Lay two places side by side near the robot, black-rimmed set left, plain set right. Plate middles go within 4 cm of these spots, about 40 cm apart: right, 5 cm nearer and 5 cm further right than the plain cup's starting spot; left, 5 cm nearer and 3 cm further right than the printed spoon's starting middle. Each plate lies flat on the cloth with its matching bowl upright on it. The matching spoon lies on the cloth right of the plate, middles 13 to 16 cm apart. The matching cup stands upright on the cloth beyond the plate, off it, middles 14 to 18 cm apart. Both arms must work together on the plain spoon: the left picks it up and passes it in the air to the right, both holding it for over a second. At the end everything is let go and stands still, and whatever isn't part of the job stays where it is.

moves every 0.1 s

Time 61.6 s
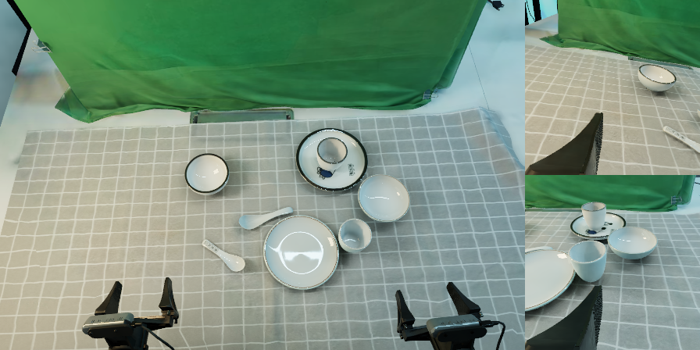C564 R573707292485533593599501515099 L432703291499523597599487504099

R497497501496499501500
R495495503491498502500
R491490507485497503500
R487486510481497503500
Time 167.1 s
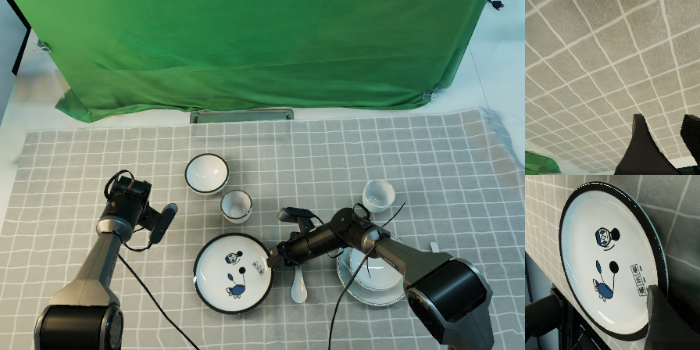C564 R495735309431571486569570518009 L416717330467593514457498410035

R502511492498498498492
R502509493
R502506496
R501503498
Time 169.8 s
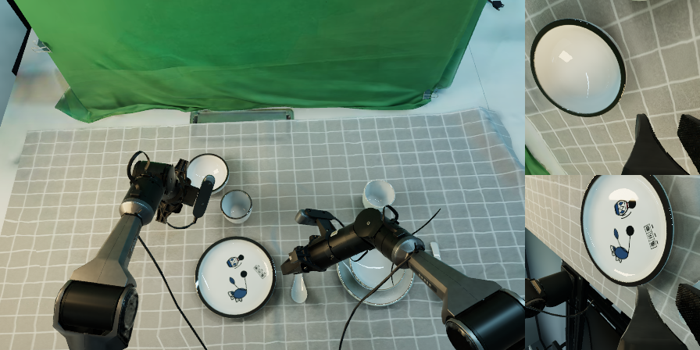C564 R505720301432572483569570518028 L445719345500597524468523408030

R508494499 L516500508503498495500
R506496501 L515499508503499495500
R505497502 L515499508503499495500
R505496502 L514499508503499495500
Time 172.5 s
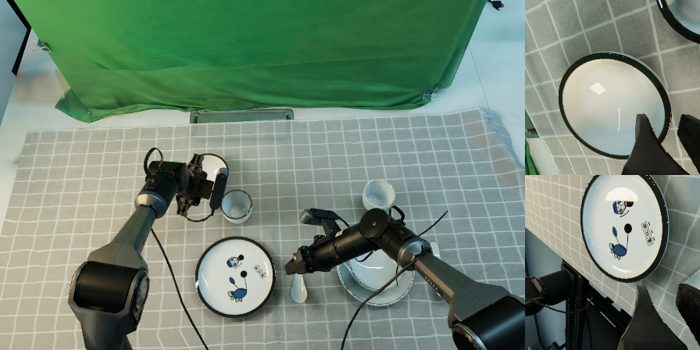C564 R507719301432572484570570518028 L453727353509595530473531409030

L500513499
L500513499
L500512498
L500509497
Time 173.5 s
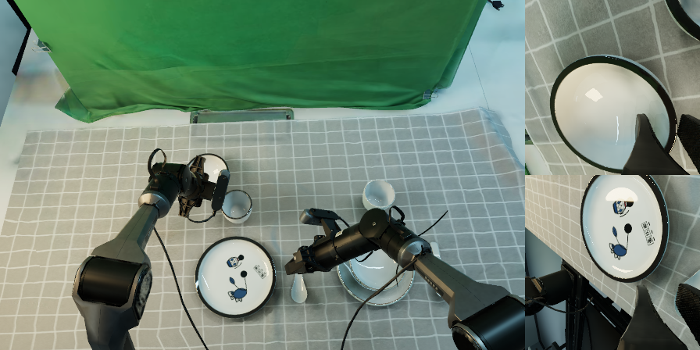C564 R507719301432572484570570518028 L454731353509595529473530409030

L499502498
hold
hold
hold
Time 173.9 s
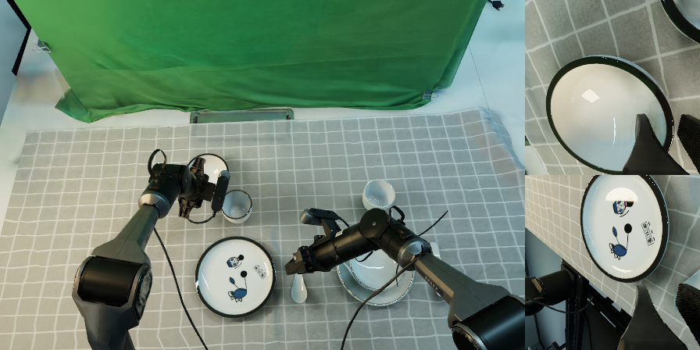C564 R507719301432572484570570518028 L454731353509595528473530408030

L500500500501500501470
L500500500501500501470
L500500500501500500484
L499498501501500500491
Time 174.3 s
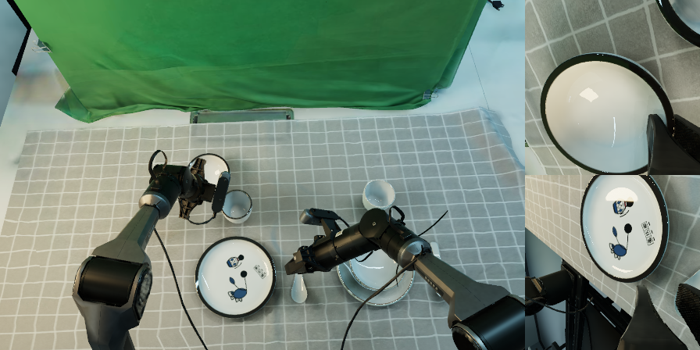C564 R507719301432572484570570518028 L454732352509595528473530408010

L499498501501500500491
L499498501501500501491
L499493501
L499488501
L500479500
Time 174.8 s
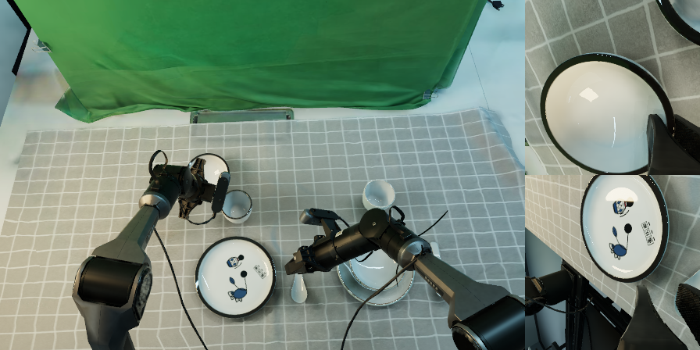C564 R507719301432572484570570518028 L453731352508596528472529408010

L500469500
L501462501
L501460502
L501471501
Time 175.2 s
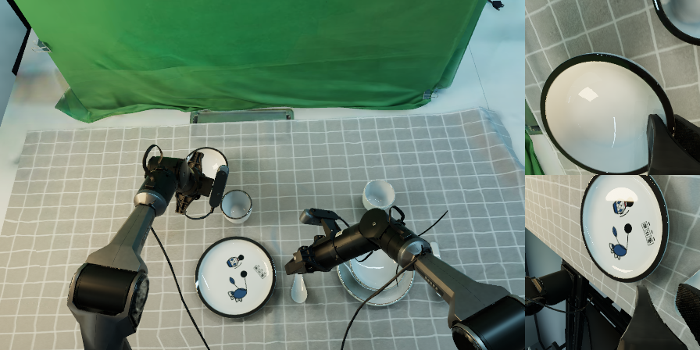C564 R507719301432572484570570518028 L454722352508596528472530409010

L500482501
L500490500
L500492501
L500492501
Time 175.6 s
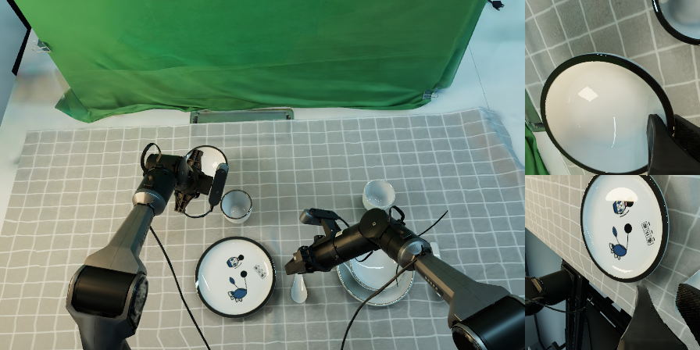C564 R507719301432572484570570518028 L454721352508596528472529408010

L500492501
L500492502
L500494502
L500497501
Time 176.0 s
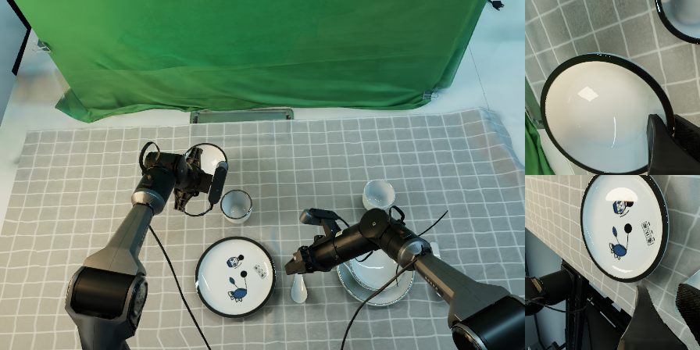C564 R507719301432572484570570518028 L454719353508595529473530409010

hold
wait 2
L501495494500501500491
L503489489500502500491
L505482480500504500491
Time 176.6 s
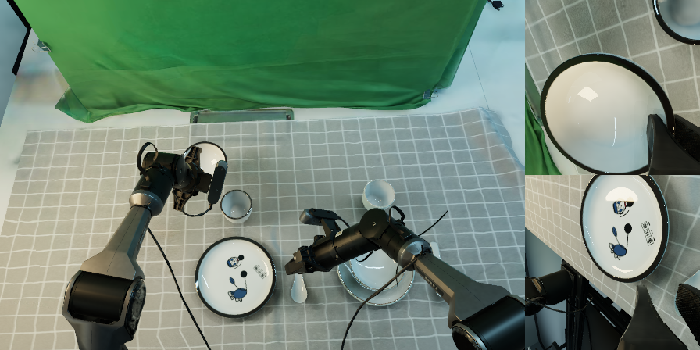C564 R507719301432572484570570518028 L454716352508595530473531409010

L507479472499505500491
L508478468498507500491
L508478467498507500491
L509480465498507500491
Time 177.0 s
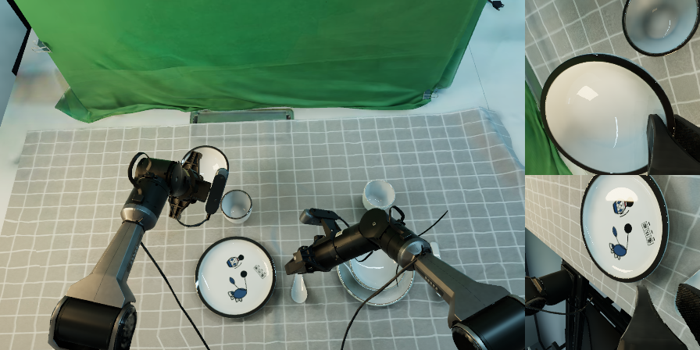C564 R507719301432572484570570518028 L456706343510595530467532411010

L510483463498507500491
L511488461497508500491
L511491460497508500491
L511496458497509500491
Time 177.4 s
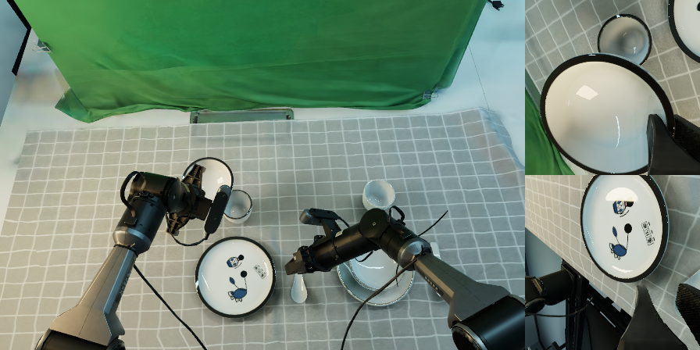C564 R507719301432572484570570518028 L458700333511595529462531413010

L512499457498509500491
L512504457498509500491
L512508458498509500491
L511514459498508500491
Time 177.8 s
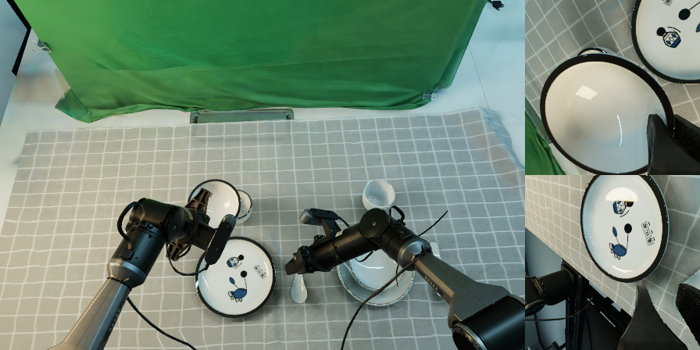C564 R507719301432572484570570518028 L462699317514595527453530417009

L511518461498508499491
L511522464499508499491
L511524467500507499491
L512528470500506499491
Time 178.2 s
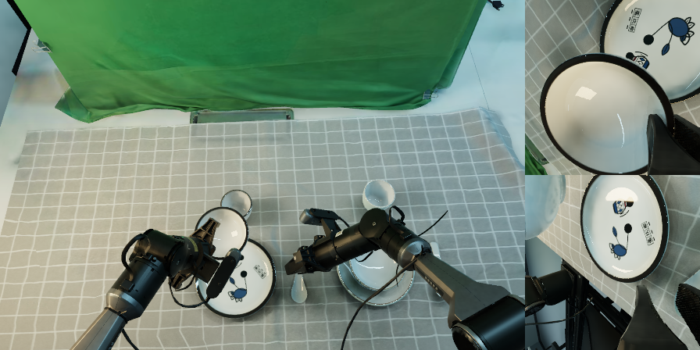C564 R507719301432572484570570518028 L465705304516596524446529421009

L511531472500505499491
L509533474500505499491
L508534476500505499491
L505524485
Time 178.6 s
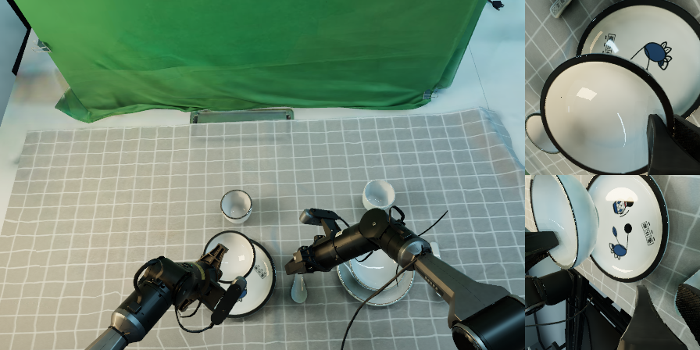C564 R507719301432572484570570518028 L468715295518596523441529424009

L505523489
L504523490501502500491
L504525490
L502519493
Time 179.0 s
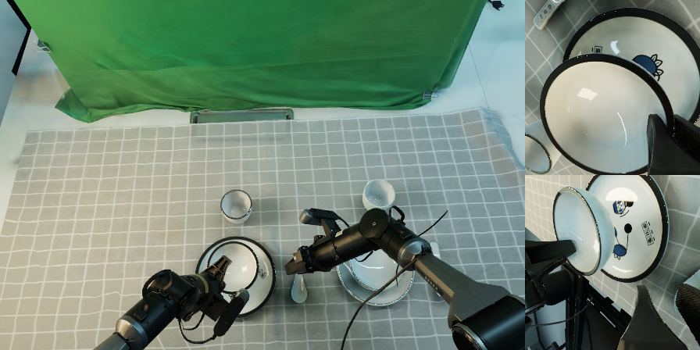C564 R507719301432572484570570518028 L469721292519595523440530426009

L502517497
L501517498
L501518499
L500518498
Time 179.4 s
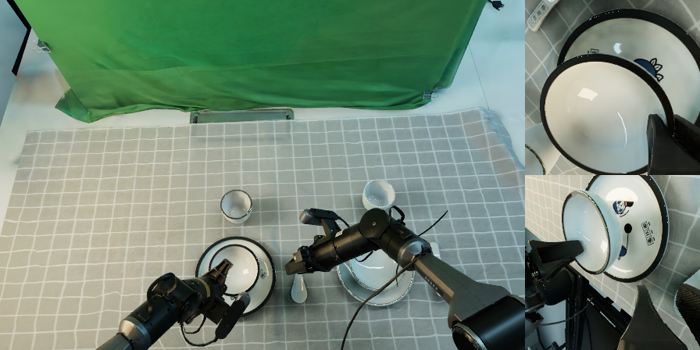C564 R507719301432572484570570518028 L470724292519595524440531426009

L500517499
L500517498
L500516498
L500515498
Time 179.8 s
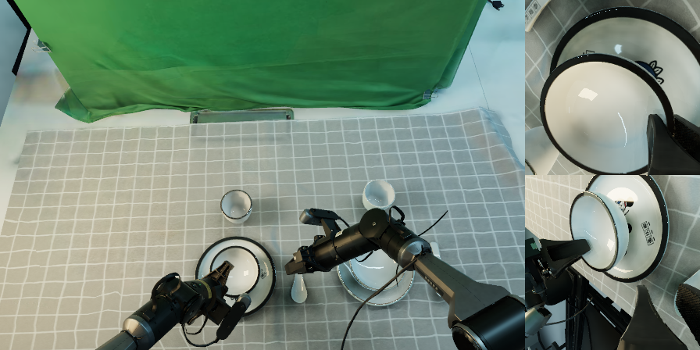C564 R507719301432572484570570518028 L470727292519595524440531426009

L499512498
L499509498
L499508498
L499508498
L499507498
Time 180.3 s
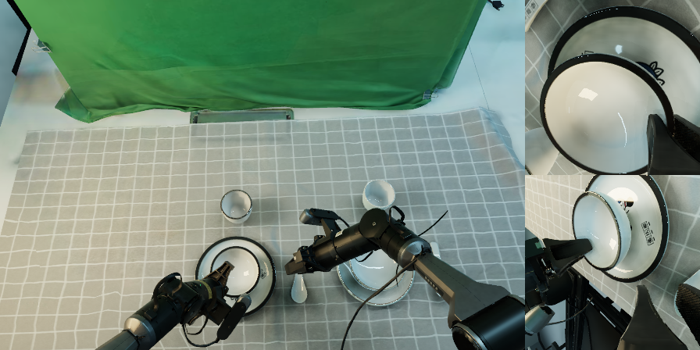C564 R507719301432572484570570518028 L470728292519595524440531426009

L499507498
L499506498
L500504499
hold
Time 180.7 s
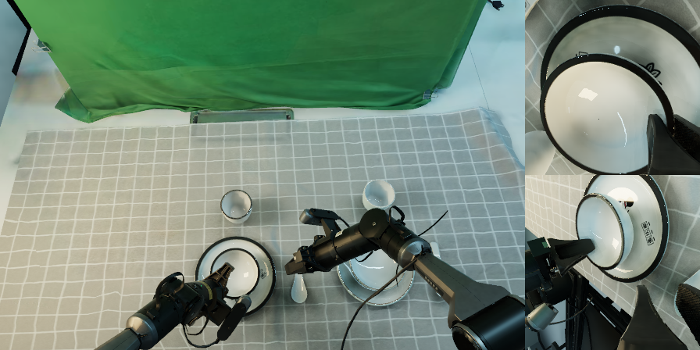C564 R507719301432572484570570518028 L470730291519595523440530426009

hold
hold
hold
L499498499500501500521
L499496499500501500521
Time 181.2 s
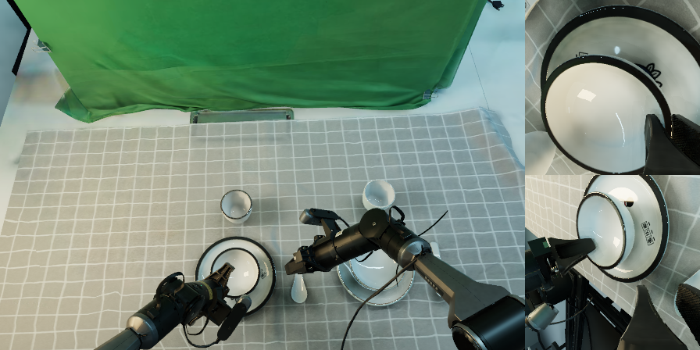C564 R507719301432572484570570518028 L470730291519595523440530426020

L497487497499501500515
L495479495
L495467493
L494460492
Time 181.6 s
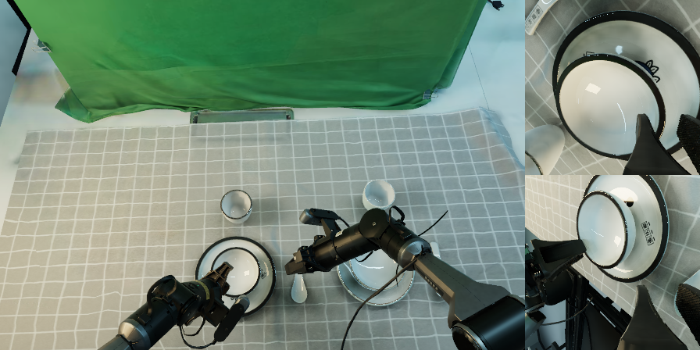C564 R507719301432572484570570518028 L469723291520595524439531427029

L491457489503499496500
L488458486506499493500
L485461482510499490500
L484464479512500489500
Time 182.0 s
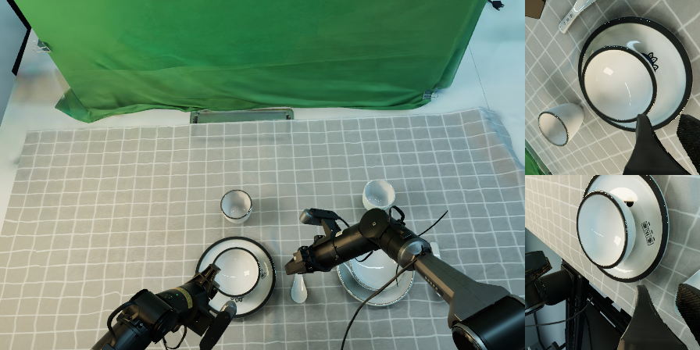C564 R507719301432572484570570518028 L466709287527590534443544431029

L488478482507500493500
L493492488502500497500
L497500493
L497502495
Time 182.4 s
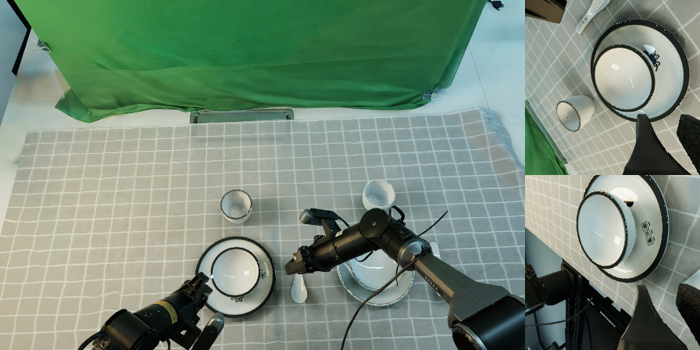C564 R507719301432572484570570518028 L464704284532586540444551434029

L498502495
L498502495
L498502496
L499501498
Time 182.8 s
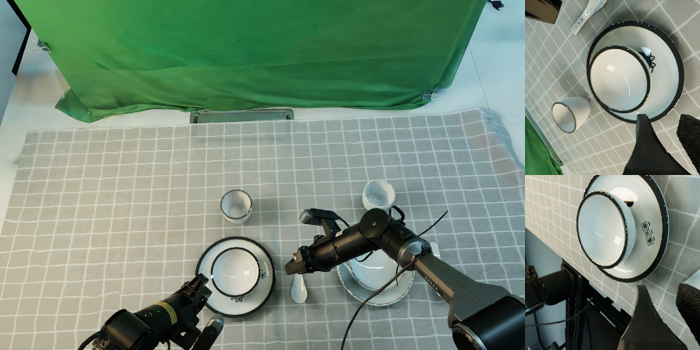C564 R507719301432572484570570518028 L464705284531587538444549433029

hold
hold
hold
hold
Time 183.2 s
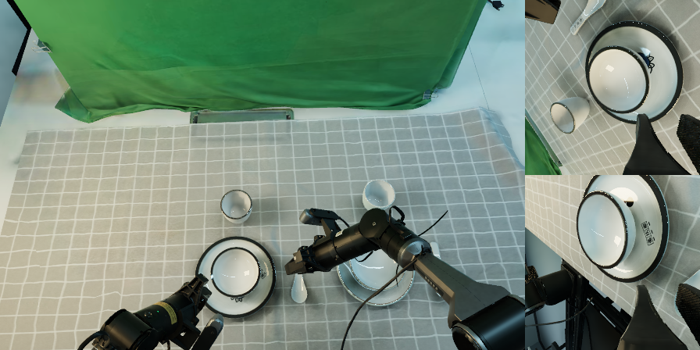C564 R507719301432572484570570518028 L464705283531587538444549433029

hold
hold
hold
hold
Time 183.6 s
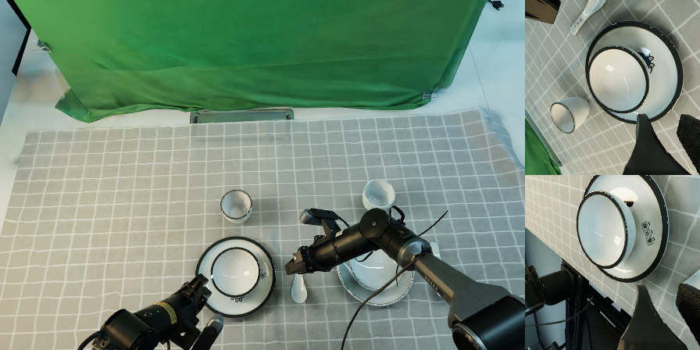C564 R507719301432572484570570518028 L464705283531587538444549433029

hold
hold
hold
hold
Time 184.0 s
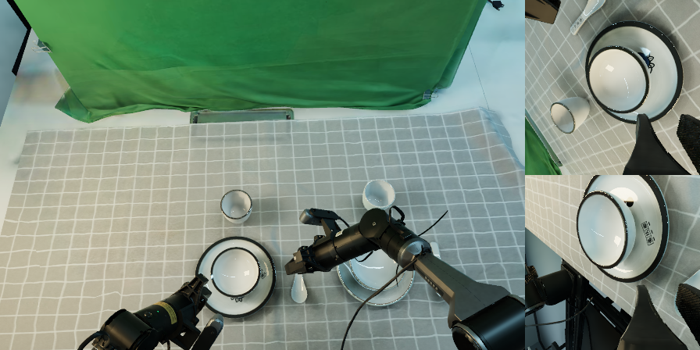C564 R507719301432572484570570518028 L464705283531587538444549433029

done
